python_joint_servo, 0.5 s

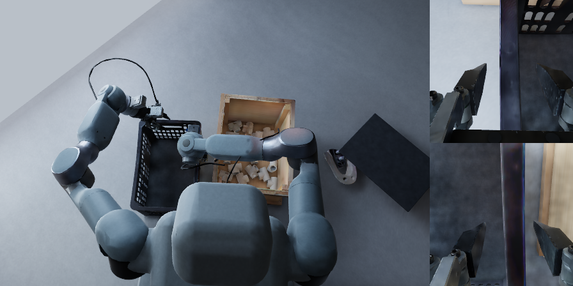R joints 1 86 -72 81 146 -4 72, 379 109 185, 11 0 -99, 1 -100 0, 50. L joints 11 -48 39 -47 -17 -10 68, 532 243 192, 1 -59 -81, -100 -1 0, 50. Camera -13 6 1585, 32 2 -95, 5 -100 -1
right.servo_j([0.011, 1.500, -1.261, 1.422, 2.541, -0.065, 1.253])
right.gripper.move(0.050)
left.servo_j([0.192, -0.840, 0.679, -0.827, -0.303, -0.178, 1.189])
left.gripper.move(0.050)

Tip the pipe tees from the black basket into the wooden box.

right.servo_j([0.133, 1.462, -1.160, 1.592, 2.653, -0.030, 1.414])
right.gripper.move(0.051)
left.servo_j([0.116, -0.698, 0.642, -1.035, -0.343, -0.047, 1.285])
left.gripper.move(0.051)
